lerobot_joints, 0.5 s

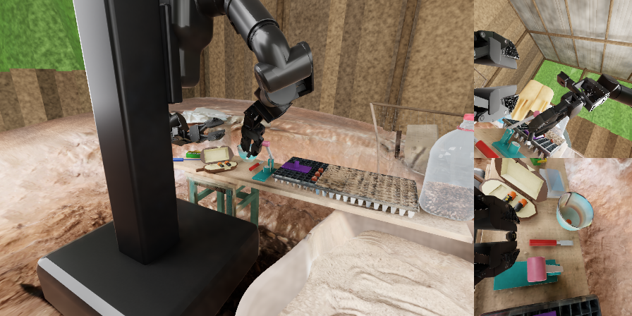R joints 33 -41 10 -129 -72 37 -32, 245 -161 114, 45 32 -84, 1 -94 -35, 16. L joints -31 34 -88 -59 -57 -42 71, 271 5 201, 27 -91 31, -34 -39 -85, 29. Camera -701 -649 447, 82 48 -32, 51 -86 0
{"right_j1.pos": 33.1, "right_j2.pos": -40.6, "right_j3.pos": 9.9, "right_j4.pos": -129.2, "right_j5.pos": -72.3, "right_j6.pos": 37.2, "right_j7.pos": -31.5, "right_grip.pos": 20, "left_j1.pos": -30.8, "left_j2.pos": 34.0, "left_j3.pos": -88.4, "left_j4.pos": -58.7, "left_j5.pos": -56.5, "left_j6.pos": -41.6, "left_j7.pos": 70.6, "left_grip.pos": 35}

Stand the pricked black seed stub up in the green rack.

{"right_j1.pos": 17.6, "right_j2.pos": -42.3, "right_j3.pos": 8.1, "right_j4.pos": -118.8, "right_j5.pos": -101.9, "right_j6.pos": 52.8, "right_j7.pos": -32.2, "right_grip.pos": 0, "left_j1.pos": -30.1, "left_j2.pos": 33.8, "left_j3.pos": -86.6, "left_j4.pos": -58.5, "left_j5.pos": -57.6, "left_j6.pos": -42.5, "left_j7.pos": 70.2, "left_grip.pos": 36}
